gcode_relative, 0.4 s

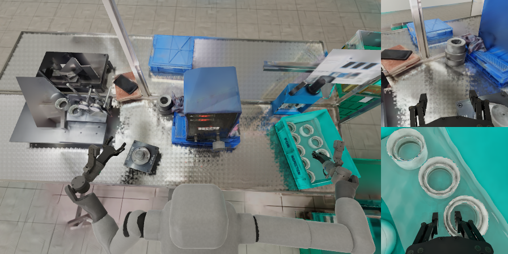R 369 -702 30, 62 -17 -77, -25 -97 1, 28. L 363 417 195, 88 -41 -24, -41 -91 2, 72. Camera 77 26 1145, 37 2 -93, 3 -100 -1

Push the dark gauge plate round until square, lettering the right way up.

T1 G91 G1 X1.0 Y30.2 Z59.1 A2.1 B0.7 C4.3 S28.6
T2 G91 G1 X-14.3 Y2.4 Z-3.5 A6.7 B7.0 C0.6 S72.4
